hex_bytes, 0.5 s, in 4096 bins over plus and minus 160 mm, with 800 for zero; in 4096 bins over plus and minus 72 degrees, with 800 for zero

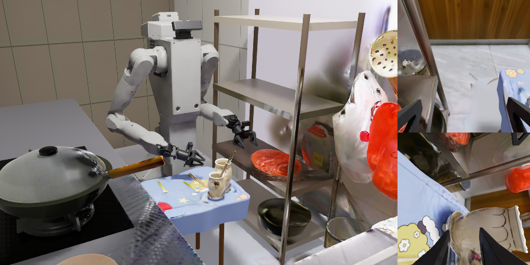R 20 825 1786, 95 32 -2, 29 -87 -39, 30. L 286 751 1841, 42 40 -82, -89 1 -45, 89. Camera 938, 0 34 94, 100 0 0

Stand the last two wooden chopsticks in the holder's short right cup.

84F60875CA906A150DA4F80080080080080080002B
